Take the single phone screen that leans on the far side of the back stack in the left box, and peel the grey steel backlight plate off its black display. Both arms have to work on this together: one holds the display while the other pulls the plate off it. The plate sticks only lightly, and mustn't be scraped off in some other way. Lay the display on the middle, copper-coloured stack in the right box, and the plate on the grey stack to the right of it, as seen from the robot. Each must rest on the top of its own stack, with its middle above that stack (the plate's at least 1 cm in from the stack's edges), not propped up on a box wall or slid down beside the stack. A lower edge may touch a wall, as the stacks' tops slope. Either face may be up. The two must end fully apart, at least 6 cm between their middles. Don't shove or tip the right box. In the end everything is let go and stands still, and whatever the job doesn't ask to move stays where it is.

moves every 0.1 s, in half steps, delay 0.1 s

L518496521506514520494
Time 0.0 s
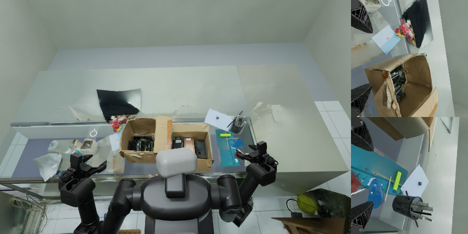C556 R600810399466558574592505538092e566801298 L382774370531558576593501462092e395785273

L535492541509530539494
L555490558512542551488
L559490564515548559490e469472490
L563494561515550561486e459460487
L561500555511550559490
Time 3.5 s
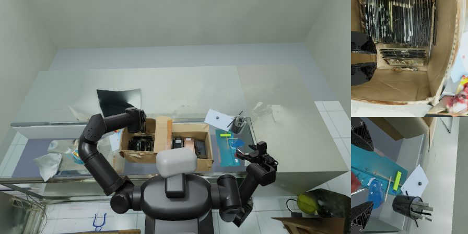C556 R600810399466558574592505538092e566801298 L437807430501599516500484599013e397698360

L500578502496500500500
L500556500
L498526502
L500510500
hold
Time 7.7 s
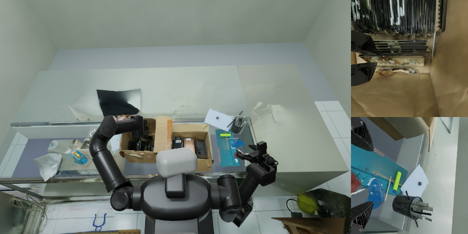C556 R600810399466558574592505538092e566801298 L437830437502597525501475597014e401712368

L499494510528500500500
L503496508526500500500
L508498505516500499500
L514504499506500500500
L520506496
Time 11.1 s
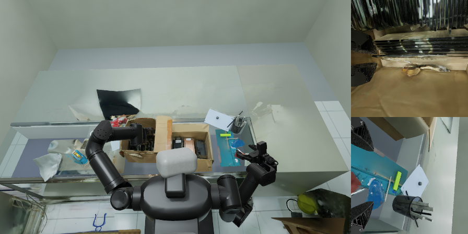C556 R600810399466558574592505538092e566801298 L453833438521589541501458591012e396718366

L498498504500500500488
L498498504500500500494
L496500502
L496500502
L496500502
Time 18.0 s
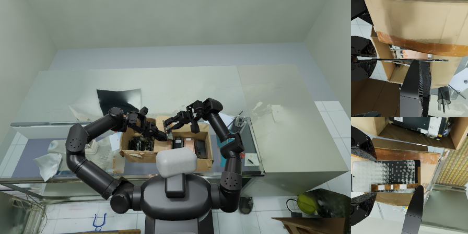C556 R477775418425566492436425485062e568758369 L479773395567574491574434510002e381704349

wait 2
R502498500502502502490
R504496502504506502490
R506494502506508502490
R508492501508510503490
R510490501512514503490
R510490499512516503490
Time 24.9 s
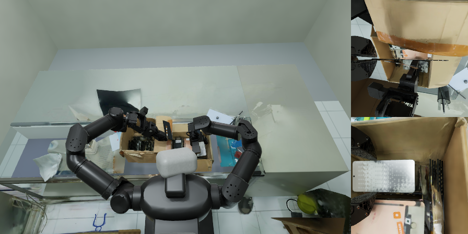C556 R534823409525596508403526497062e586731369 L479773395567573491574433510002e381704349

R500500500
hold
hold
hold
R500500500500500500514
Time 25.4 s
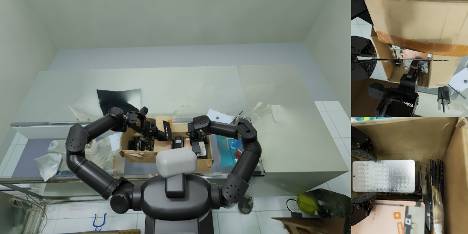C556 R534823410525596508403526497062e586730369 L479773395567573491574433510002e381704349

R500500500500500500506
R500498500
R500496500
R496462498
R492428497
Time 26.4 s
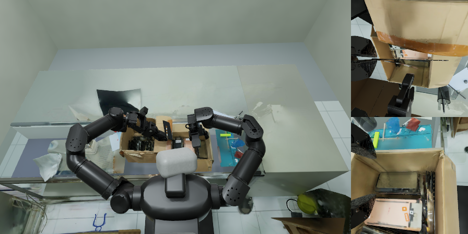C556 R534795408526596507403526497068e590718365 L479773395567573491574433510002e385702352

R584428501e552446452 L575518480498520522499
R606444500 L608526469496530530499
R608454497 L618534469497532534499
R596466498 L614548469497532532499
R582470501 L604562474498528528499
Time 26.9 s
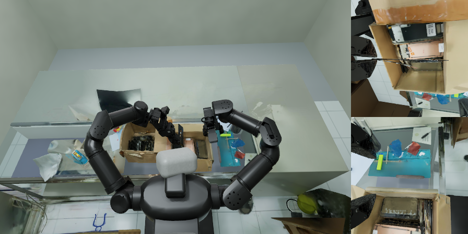C556 R557782407525596508403526496068e601710355 L503779388542587476589455492002e408697365

R560478499e522476468 L565582483497518518499
R542484501e512470475 L533592489499510508499
R524488502 L502600500e510566525
R512496501 L496600498e498570522
L498570496
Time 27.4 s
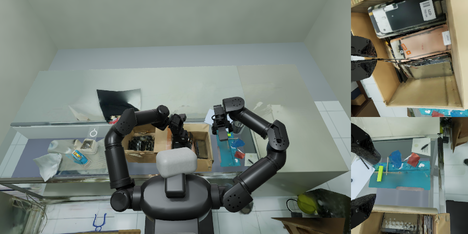C556 R566779407525596508403526497068e605706349 L510802386531591472592463484002e426705374

Re494474494 L500542498
Re492466495 L500522502
R506494504 L498516500
L500508502
L500506502
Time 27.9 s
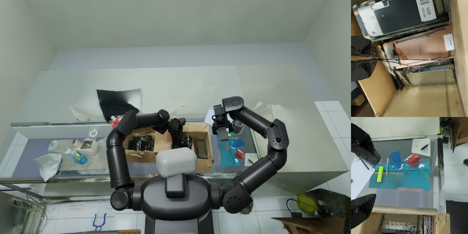C556 R566778407526596508403526497068e604703349 L510808386532590472591463484002e426711375

hold
hold
hold
hold
hold
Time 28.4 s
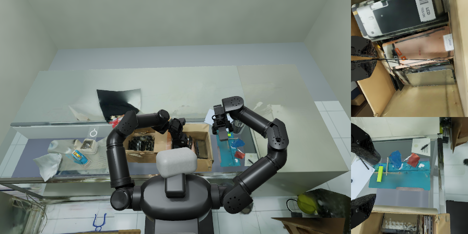C556 R566778407525596508403526497068e604703349 L511808386532590472591462484002e426711375

hold
hold
L498502500500500500514
L498502500500500500513
L498500500500498500511
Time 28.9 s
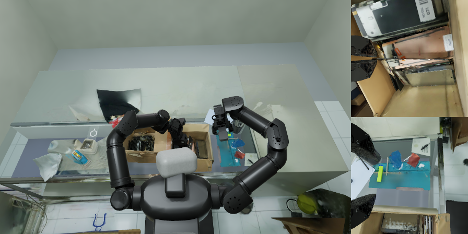C556 R566778407525596508403526497068e604703349 L510809386532590472591463484010e426711375

L500498500
hold
hold
hold
L496494500500500500506
L492492501500500500506
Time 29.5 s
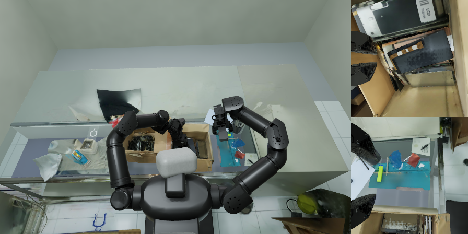C556 R566778407525596508403526497068e604703349 L510808386533590472591462485015e425710375

L492460503500500500505
L494432504
L497404510
L497392510
L497398512
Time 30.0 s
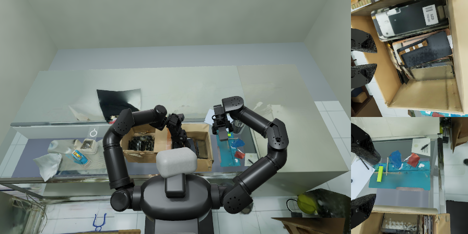C556 R566778407525596508403526497068e604703349 L508791386532590471592463486019e423703373

L499414512
L499438510e489488493
L501456508e490498497
L502478504
L502494502
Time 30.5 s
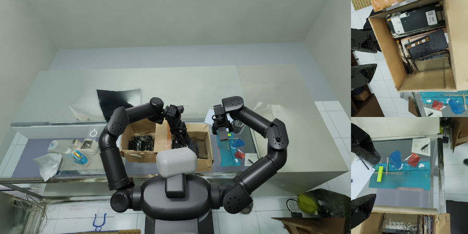C556 R566778407525596508403526497068e604703349 L508777388532590472591462485019e421698370

hold
hold
hold
hold
hold
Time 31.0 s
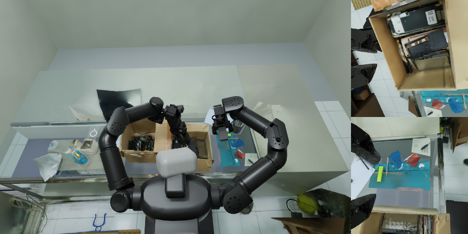C556 R566778407525596508403526497068e604703349 L508777388533590472591462485019e421698370

hold
hold
hold
hold
hold
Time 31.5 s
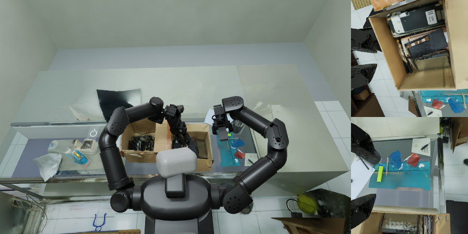C556 R566778407525596508403526497068e604703349 L508777388533590472591462485019e421698370

hold
hold
hold
hold
hold
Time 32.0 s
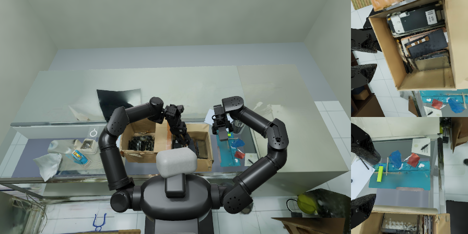C556 R566778407525596508403526497068e604703349 L508777388533590472591462485019e421698370

done
